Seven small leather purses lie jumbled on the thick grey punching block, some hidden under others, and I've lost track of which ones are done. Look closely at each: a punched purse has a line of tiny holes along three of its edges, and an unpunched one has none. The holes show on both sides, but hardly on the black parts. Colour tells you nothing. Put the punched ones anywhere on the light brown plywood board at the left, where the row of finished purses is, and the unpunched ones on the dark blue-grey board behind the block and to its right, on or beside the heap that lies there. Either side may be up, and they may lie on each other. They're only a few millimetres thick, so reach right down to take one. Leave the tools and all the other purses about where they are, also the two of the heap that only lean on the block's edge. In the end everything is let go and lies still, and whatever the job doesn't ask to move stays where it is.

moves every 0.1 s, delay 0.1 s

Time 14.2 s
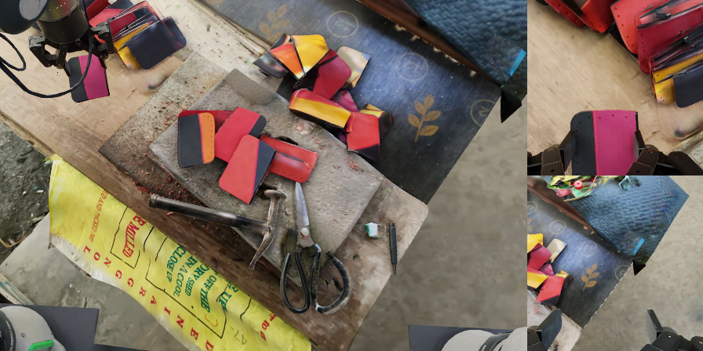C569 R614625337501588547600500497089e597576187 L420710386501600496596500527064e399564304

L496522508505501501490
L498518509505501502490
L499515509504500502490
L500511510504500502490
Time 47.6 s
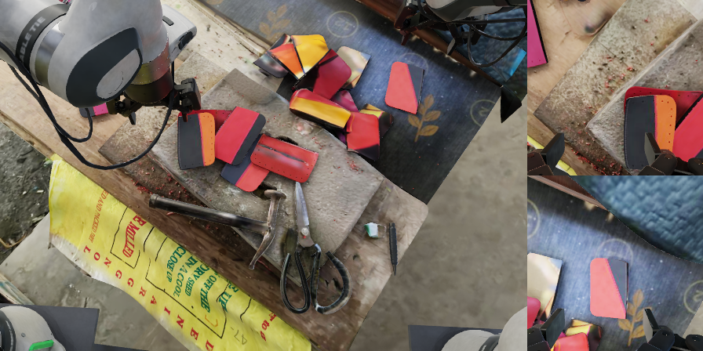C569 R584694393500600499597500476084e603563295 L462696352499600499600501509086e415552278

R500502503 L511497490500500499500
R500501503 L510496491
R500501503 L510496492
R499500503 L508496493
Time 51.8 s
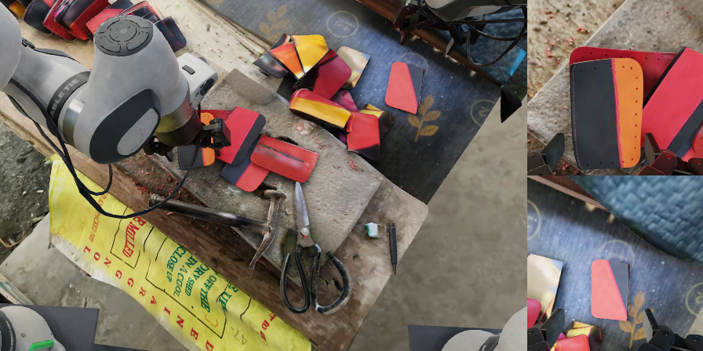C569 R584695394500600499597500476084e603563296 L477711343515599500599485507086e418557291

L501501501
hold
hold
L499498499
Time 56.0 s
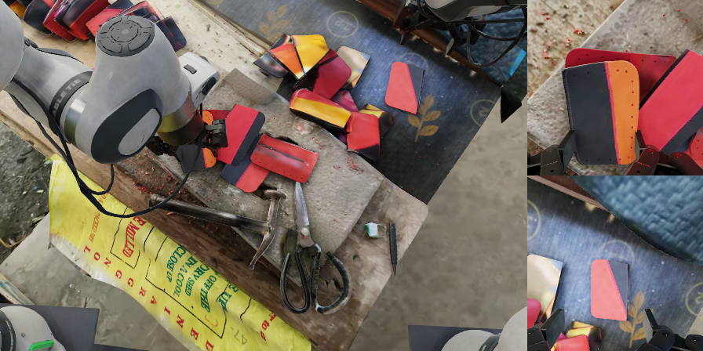C569 R584695394500600499597500476084e603563296 L477710343515599499598485509065e417556288

L473448514500502503490
L463453520502503504490
L460463523503503504490
L462475521502504503490
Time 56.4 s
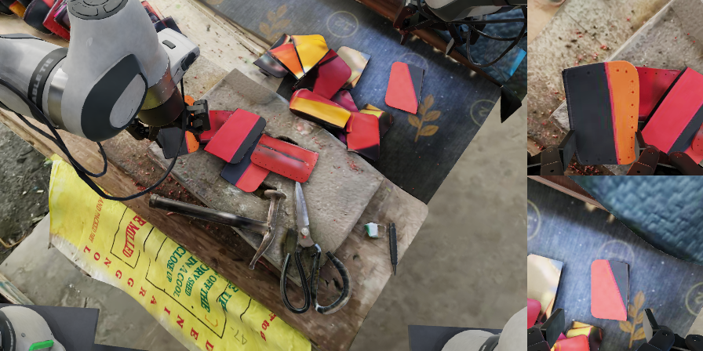C569 R584695394500600499597500476084e603563296 L467700348513599499599488511065e415552280

L462486520501504502490
L462491521500503502490
L463494522500503502490
L463494523500504502490
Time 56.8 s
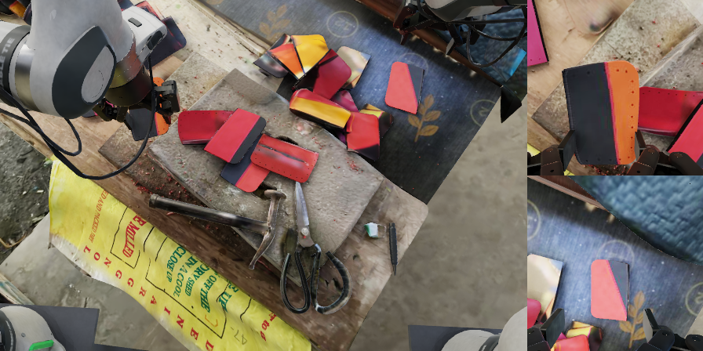C569 R584695394500600499597500476084e603563296 L453698354510599499599490512065e413551277

L463494525500505502490
L464494527500505502490
L464494529500505502490
L465495530500505502490
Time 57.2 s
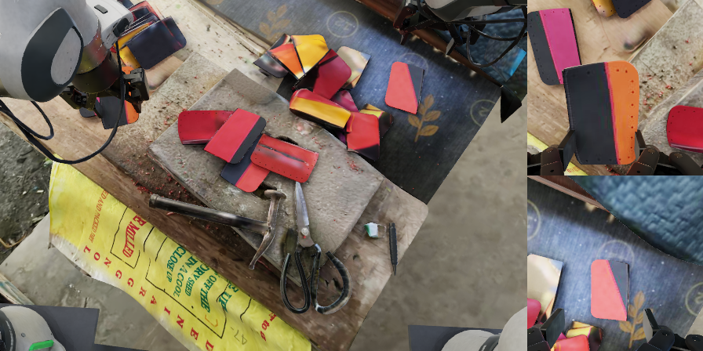C569 R584695394500600499597500476084e603563296 L440698360507600500599493512065e411551278

L466497530499505502490
L466498530499505502490
L466499531499505502490
L465499532499504502490
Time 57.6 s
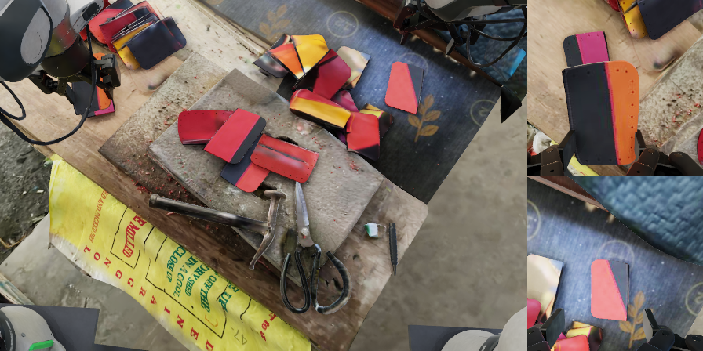C569 R584695394500600499597500476084e603563296 L427698366504600500599496511065e407552281

L464500532499504501490
L464500532499504501490
L464500532499505502490
L464504532499505502490
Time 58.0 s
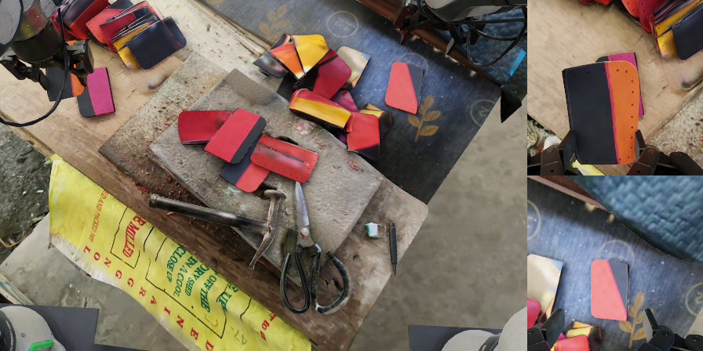C569 R584695394500600499597500476084e603563296 L414698373502600500599498512065e403554285

L464507533499505502490
L465511532498505502490
L470521529498504501490
L476531527499504500490
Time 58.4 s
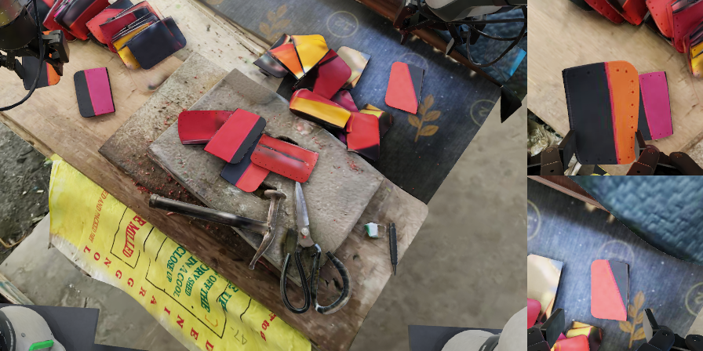C569 R584695394500600500597500476084e603563296 L402701379499600499599501511065e399557291

L481537525499504499490
L489529522500505499490
L495528521501505499490
L500525519502505500490
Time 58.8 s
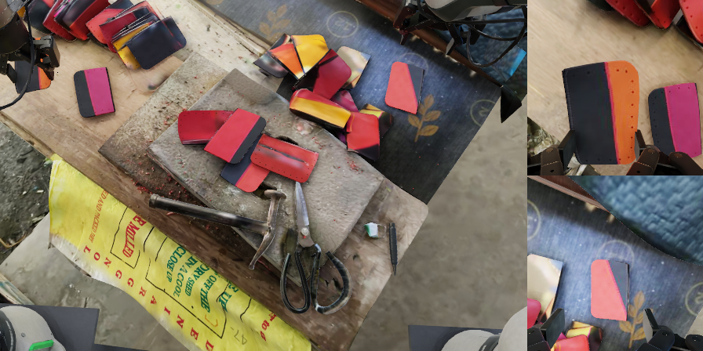C569 R584695394500600499597500476084e603563296 L396710381500600497599501511065e395561299

L501523517502504500490
L502520516502504500490
L504517516502503500490
L504514516502503500490
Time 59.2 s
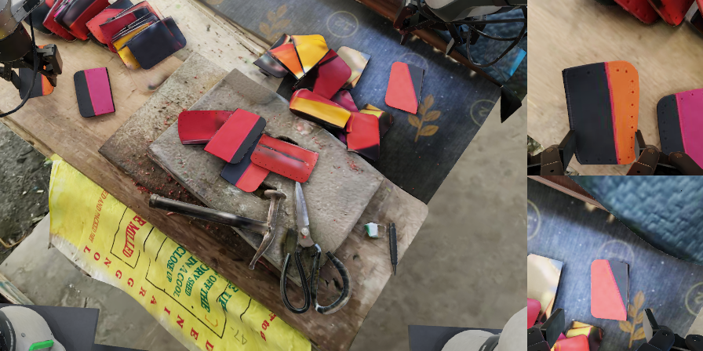C569 R584695394500600499597500476084e603563296 L395717382500600497600500510065e393565304

L505512515502503500490
L505510515502502501490
L504507514502502501490
L505507514502502501490
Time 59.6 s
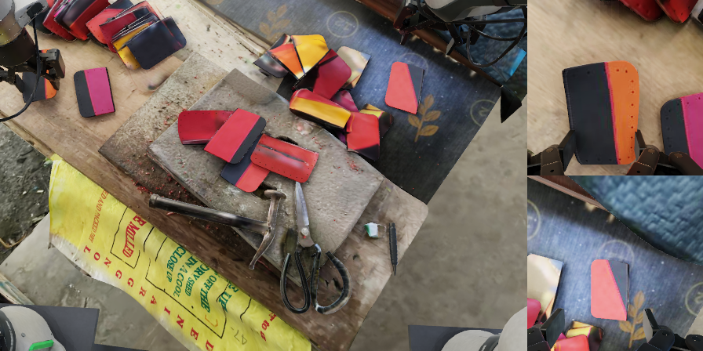C569 R584695394500600499597500476084e603563296 L395720382500600496600500509065e392567306

L505507514502502501490
L505507514503502501490
L504506514
L504504513
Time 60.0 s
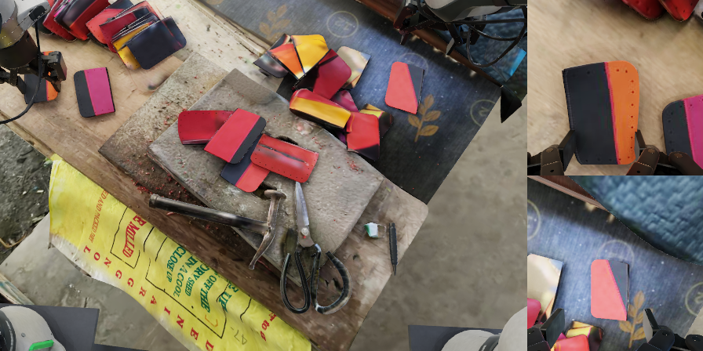C569 R584695394500600499597500476084e603563296 L395722382500600497600500508065e392568307

L504502513
L505501513
L505500513
L505500513
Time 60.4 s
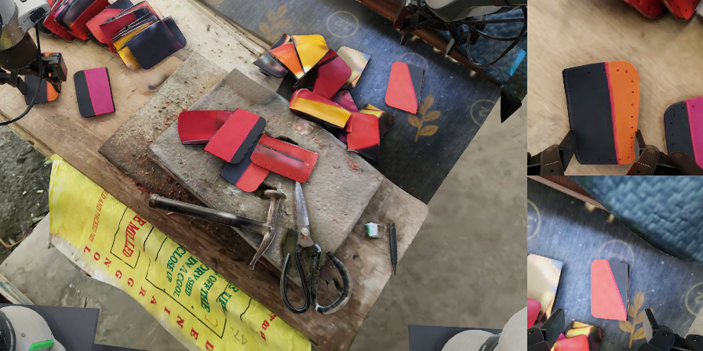C569 R584695394500600499597500476084e603563296 L395722383500600498600500508065e392568308

L504501511
L503501507
L501501504
hold
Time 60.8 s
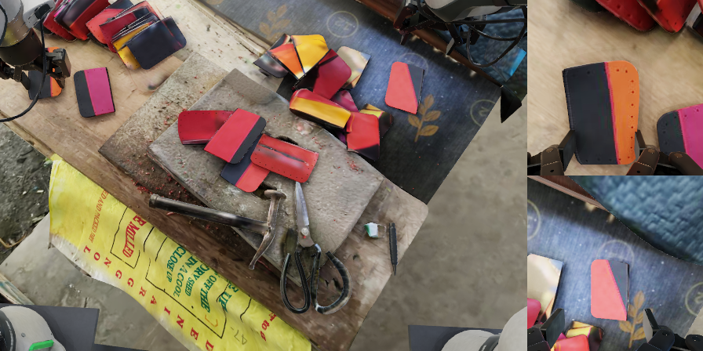C569 R584695394500600499597500476084e603563296 L396722385499600499600501507065e392569309

hold
hold
hold
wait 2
R489500494500501500500 L500499499500500500517
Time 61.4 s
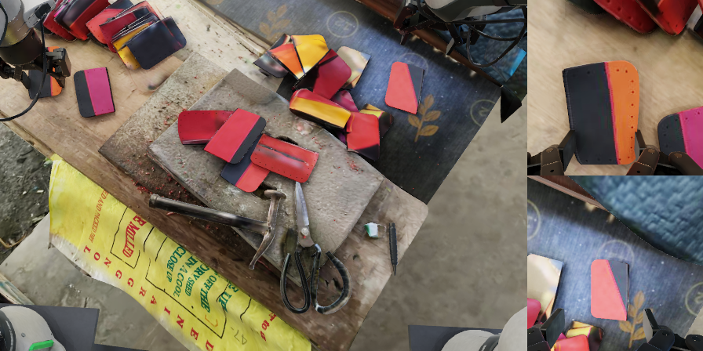C569 R584695394500600499597500476084e603563295 L396723386499600499600501507065e392569309

R477499487500502500500 L500499499500500500517
R465499481500504500500 L500486499500500500517
R458498477500505500500 L500473499500500500509
R457497476500506500500 L500462498
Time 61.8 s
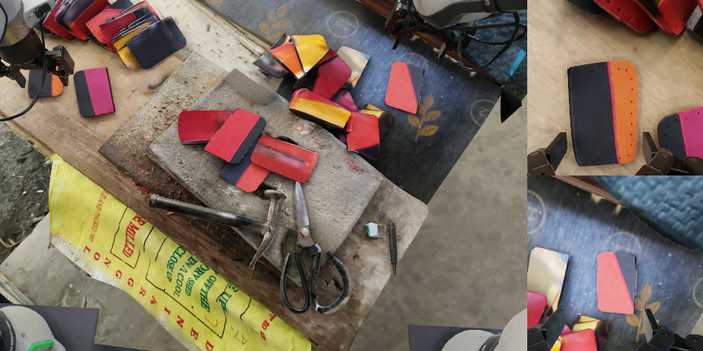C569 R577695390501600499597499474084e600562294 L396722386499600500600501507082e393568308

R457497475501506501500 L501453496
R457497474501506501500 L501448492
R458497475501506502500 L502449489497500498500
R457497474500506502500 L502450487497501498500
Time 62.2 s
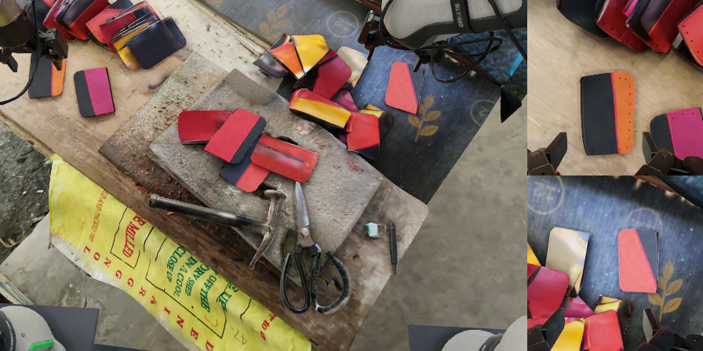C569 R565695383502600499595498470084e596560291 L396709389498600501600502509082e394563302

R456497474500507502500 L502451485497501498500
R456497475500507502500 L503453485497502498500
R455497475500507502500 L503466485497502498500
R454497475500507502500 L503479485498502497500
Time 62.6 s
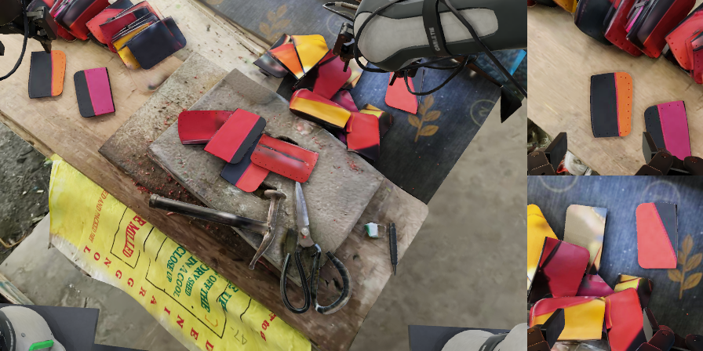C569 R553694375502600499594498466084e592559288 L395697389497600501600503509082e397559295

R456497475500507503500 L504490485498502497500
R455498475500507503500 L504496485497502497500
R455498475500507503500 L504497487497502497500
R456498475500507502500 L504496488497502497500
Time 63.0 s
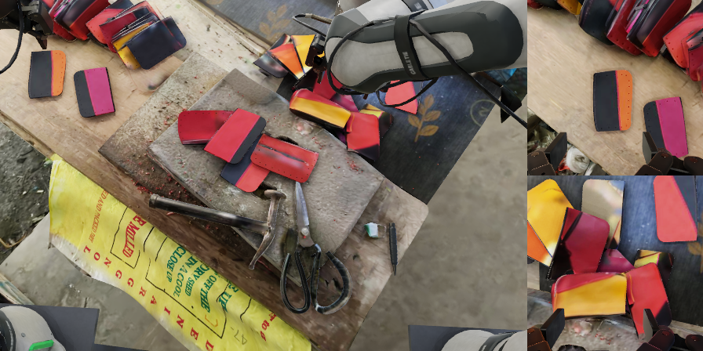C569 R541694368502600500592498461084e589558286 L395695388498600500600502509082e398557293

R455498475500507502504 L503496491498502498500
R454498475499507502500 L501496493
R455498476499506502500 L501497496
R455499476499506502500 L501498498
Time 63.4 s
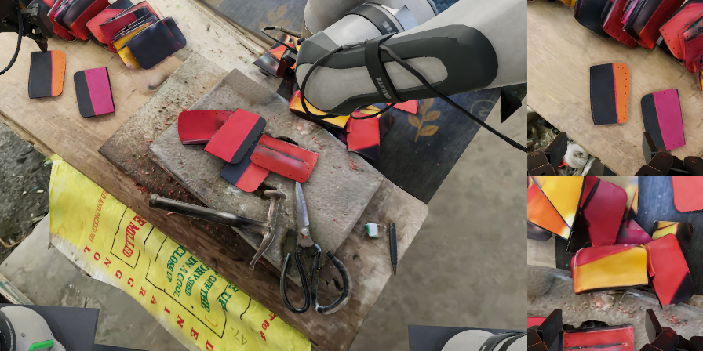C569 R528694361502600500590498456088e585557284 L396694386499600499600501508082e398557292

R455501476499506502500
R457502477499506502500
R467502484499505502500
R471504488499505502500
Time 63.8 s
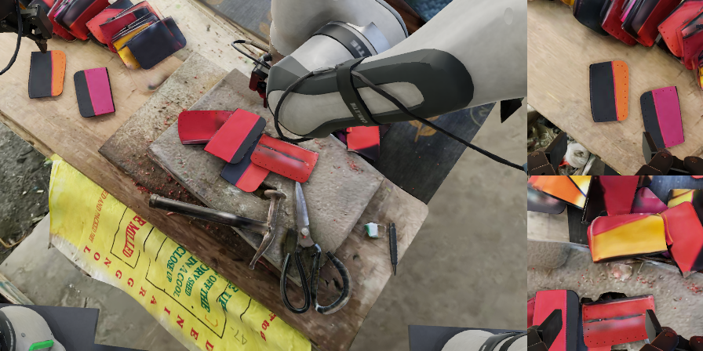C569 R517694353502600500588499452088e582557283 L396694385499600499600501507082e398556291

R474505491499504502500
R473506492499504502500
R475507493499503502500
R476507495499503502500
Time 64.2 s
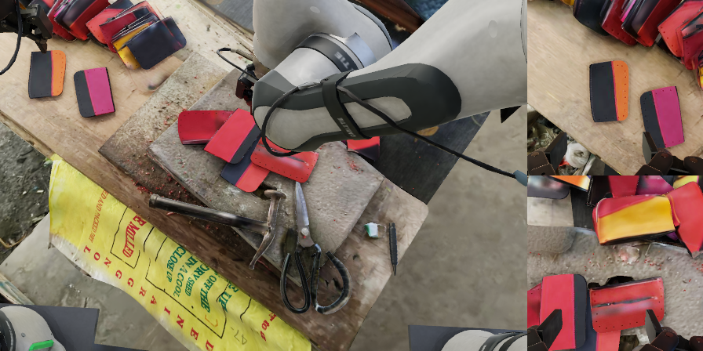C569 R512694350501600500586499450088e580558282 L396694385499600499600501507082e398556291

R478507497
R480507499
R480507499
R480506500499502501500
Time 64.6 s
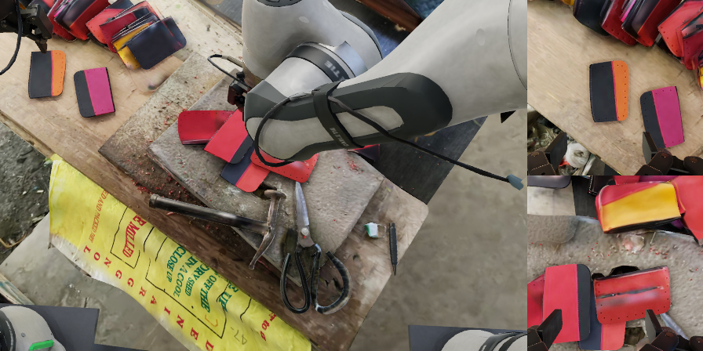C569 R509695348501600500586499449088e579558283 L396694385499600499600501507082e398556291

R480506500
R482506501
R484505502
R487505503
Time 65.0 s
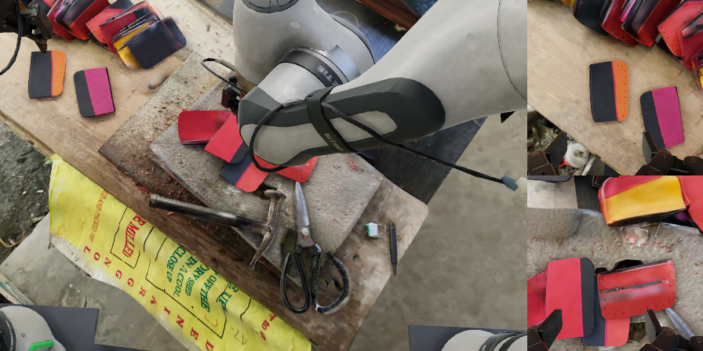C569 R507696347501600500585499448088e578559283 L396694385499600499600501507082e398556291

R488504504
R489504504
R489503504
R490503503
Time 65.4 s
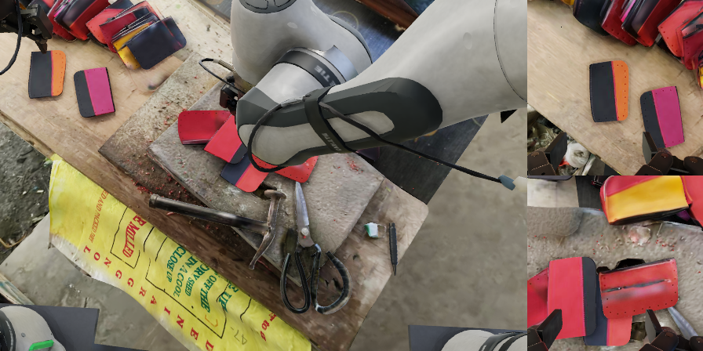C569 R506696347501600500585499448088e578559284 L396694385499600498600501507082e398556291

R493503501
R496502500
hold
hold
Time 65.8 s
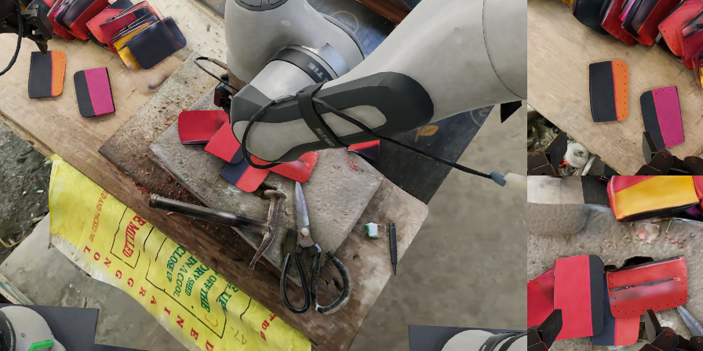C569 R504697348500600499585500447088e577560286 L396694385500600498600501507082e398556291

R502498499
R503498499
R503498499
R503498499
R503498499
R503498499
R503498500
R503498500
R502498500
R502498500
R501499499
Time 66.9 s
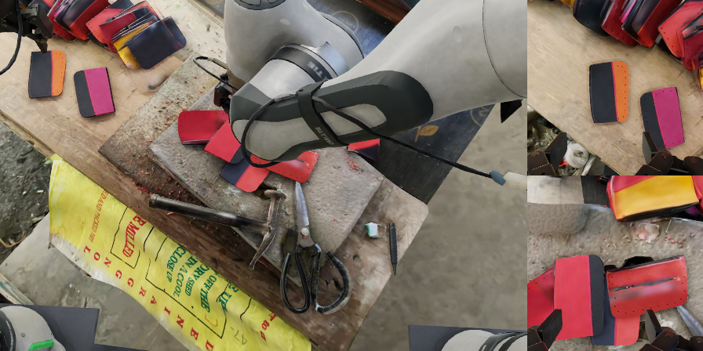C569 R504697348500600499585499447088e577560286 L396694385500600498600501508082e398556291

hold
hold
hold
hold
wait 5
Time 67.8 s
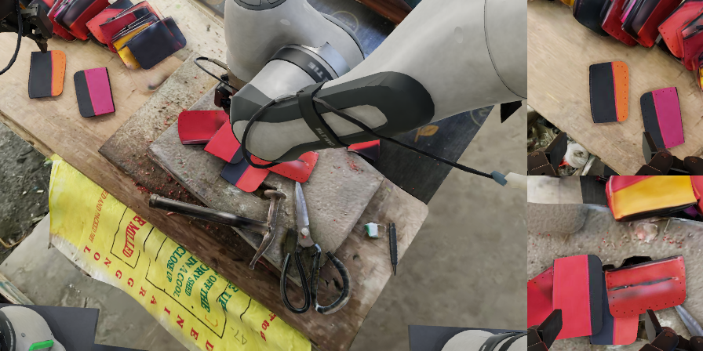C569 R504697347501600499585499447088e577560286 L396694385500600498600501507082e398556291

R489504500499500501492
R479508499497500502492
R469513498496500503493
R461517498495501503500
R466516500495501503500
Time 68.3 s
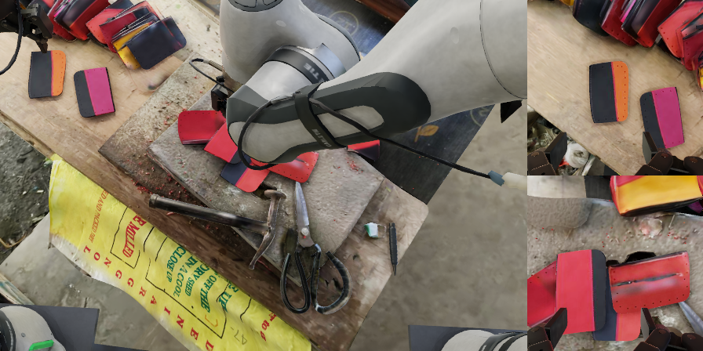C569 R500698346499600498585500448079e576561288 L396694385500600498600501507082e398556291

R469521500495501502500
R473523501495501502500
R475524501495502502500
R480519502496502501500
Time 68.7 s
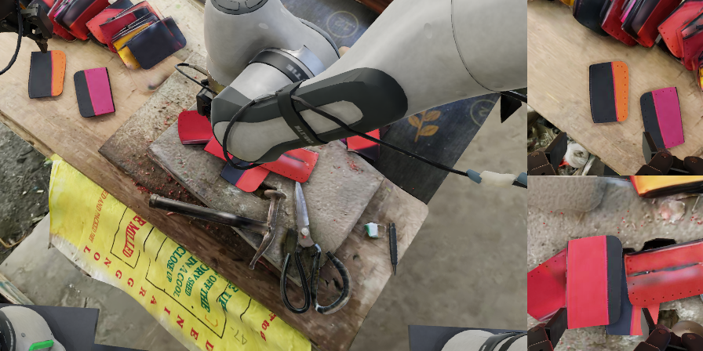C569 R495702345497600495585499448079e574565292 L396694385500600498600501507082e398556291

R484519502497501501500
R487518503
R488518503
R489518504
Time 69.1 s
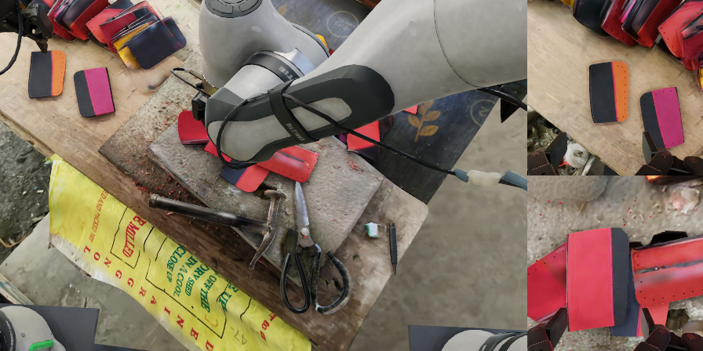C569 R493705345497600492585499448079e573567295 L396694385500600498600501508082e398556291

R489518505
R490519506
R490519506
R491516506
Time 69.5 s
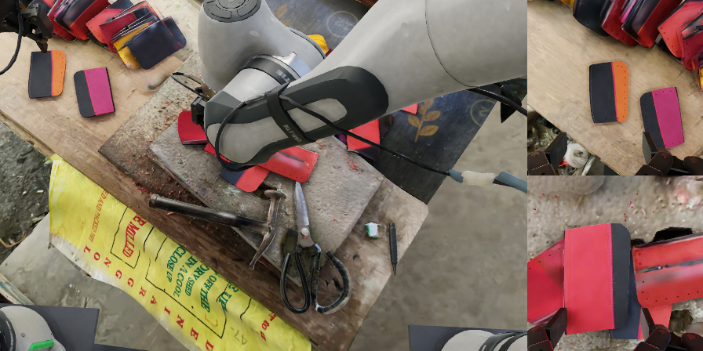C569 R493708344497600491585498448079e572569296 L396694385500600498600501508082e398556291

R491513506
R491510507
R491509507
R491509507
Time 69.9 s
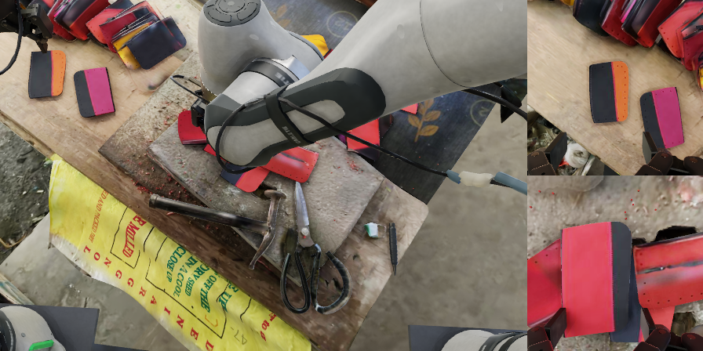C569 R492709344497600492585498448079e571570297 L396694385500600498600501508082e398556291

R492509505
R495507504
R497504503
R499501502
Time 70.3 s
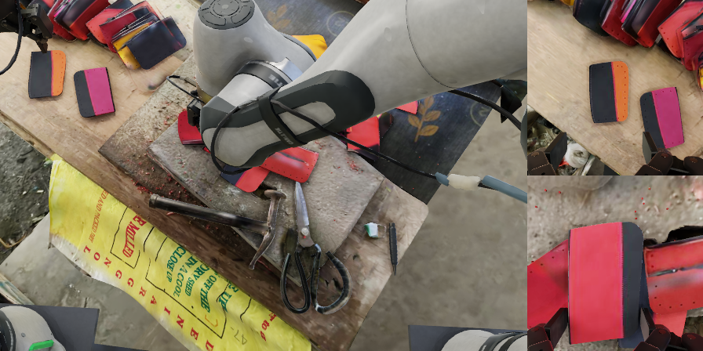C569 R490711346497600492585499447079e570571298 L396694385500600498600501508082e398556291

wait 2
R502500499
R502500499
R502500499
R502500499
R502500499
R502500499
R502500499
R502500499
R502500499
R502500499
R502500499
R502500499
R502500499
R502500499
R502500499500500500467
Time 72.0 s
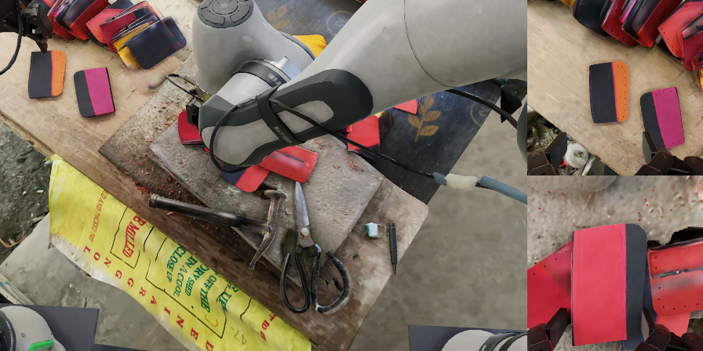C569 R490711346496600492585499447079e569571298 L396694385499600499600501508082e398556291

R502500499500500500467
R502501498500500500469
R505503496499500499478
R505503496499500499479
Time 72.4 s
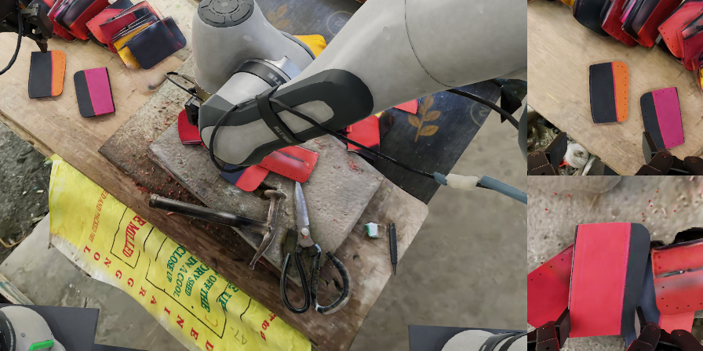C569 R489710347495600493585501447067e570571298 L396694385499600499600501508082e398556291

R505503496499500499479
R505503496
R505503496
R505503496
R505503496
R505503496
R505503496
R505503496
R505503496
R505503496
R505503496
R505503496
R505503496
R506489497
R507476497
R523463504
R537451510499500498490
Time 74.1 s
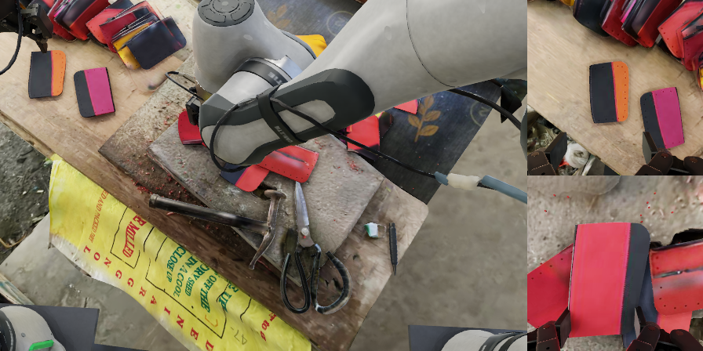C569 R491708347496600494585500447067e571569296 L396694385499600499600501508082e398556291

R546456512
R548466512500499500490
R547477509
R532486501
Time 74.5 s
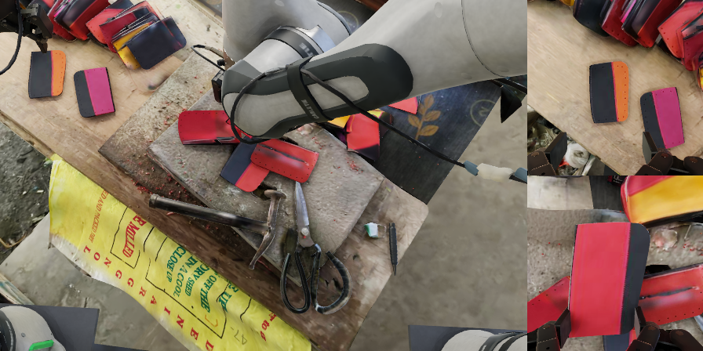C569 R505700354498600495584499446067e577564292 L396694385499600499600501508082e398556291

R530489502
R530491506500498501490
R535491510
R527491509
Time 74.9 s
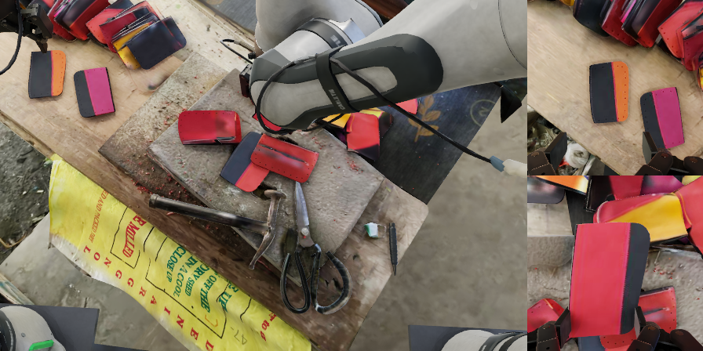C569 R516700357500600494584497446067e581562290 L396694385499600499600501508082e398556291

R529491510
R530491512
R535491514501499502490
R526490511
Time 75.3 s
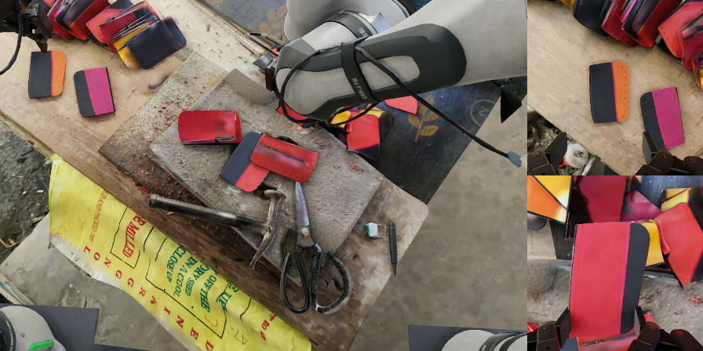C569 R527700361501600494584496446067e584561289 L396694385499600499600501508082e398556291

R527490511
R529491512501498502490
R535491514502498502490
R526491511502498502490
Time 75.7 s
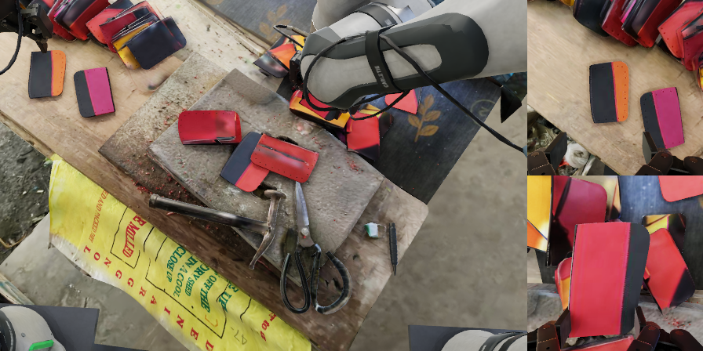C569 R538700365502600495584496446067e586560289 L396694385499600499600501508082e398556291

R527491512502498502490
R529491513501498502490
R535492516502498502490
R526492512501498502490
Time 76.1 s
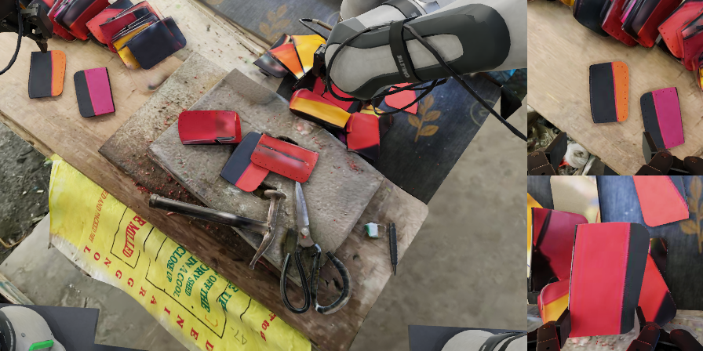C569 R548700369502600496584496446067e589559289 L396694385499600499600501508082e398556291

R528492513502498502490
R529492514502498502490
R534492516502498502490
R526492513502498502490
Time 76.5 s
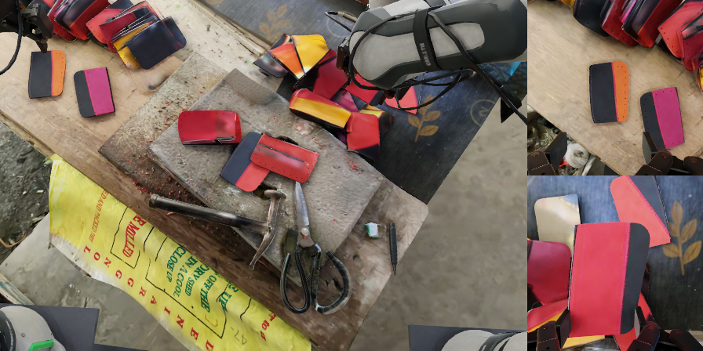C569 R559700373502600497584496446066e592559289 L396694385499600499600501508082e398556291

R527494514502498502490
R528497515502498502490
R534499518502498502490
R525499515
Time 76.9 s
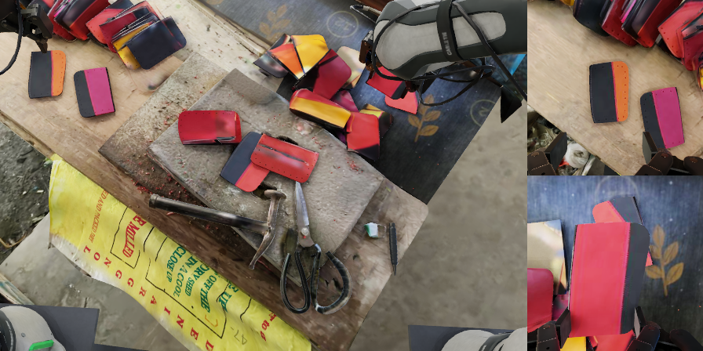C569 R570701377503600498584497445066e594560290 L396694385499600499600501508082e398556291

R521511514
R517521515501497502490
R517529516500497502490
R513525515500497501490
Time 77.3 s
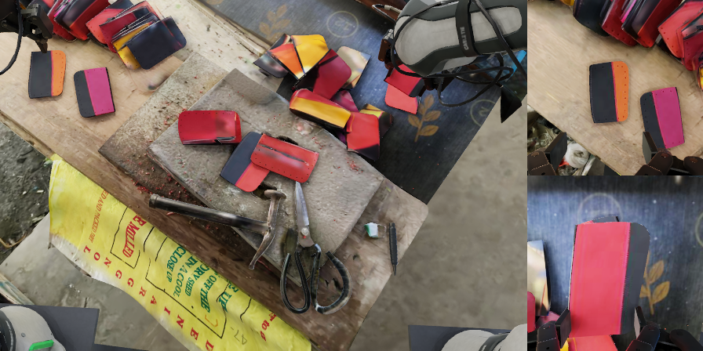C569 R578705379502600498583497445066e596561293 L396694385499600499600501508082e398556291

R508525515
R502523515501497501490
R499521514501497501490
R498518513501498501490
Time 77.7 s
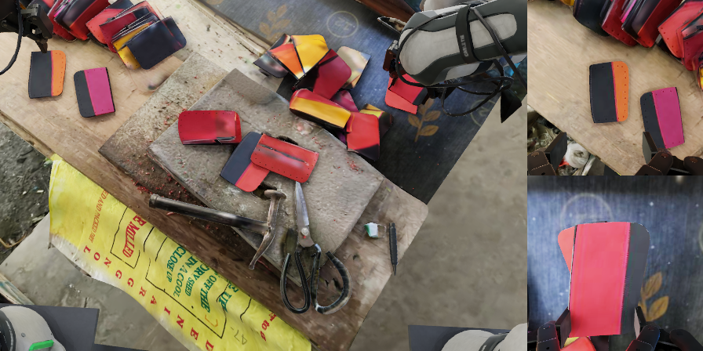C569 R581713379502600497584497445066e598565298 L396694385499600499600501508082e398556291

R498515513
R497512513
R496510512
R496509512
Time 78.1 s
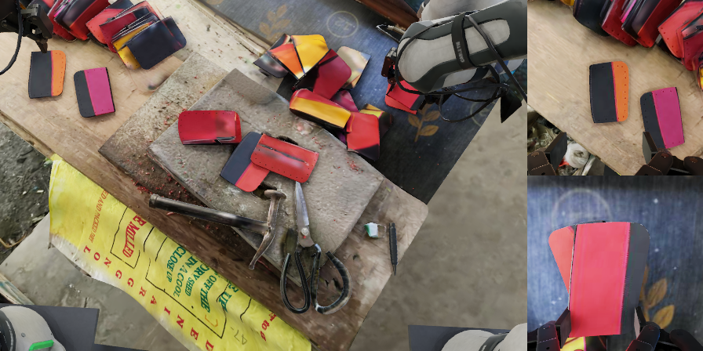C569 R581718380502600497584497445066e598568301 L396694385499600499600501508082e398556291

R495505512
R495505512
R495505511
R495505511
